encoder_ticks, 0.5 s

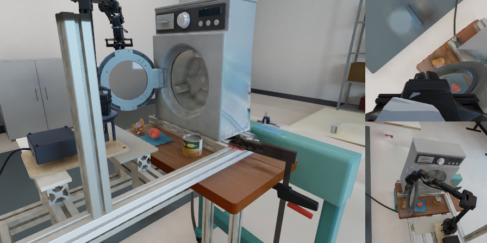R joints 53 5 -7 -1 78 0, 216 289 305, 14 17 -98, 80 -61 1, 3. Camera -194 -570 344, 61 73 -32, 77 -64 0
2654,2105,1972,2040,2934,2052,3

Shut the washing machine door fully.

2584,1919,2187,2042,2876,2049,2
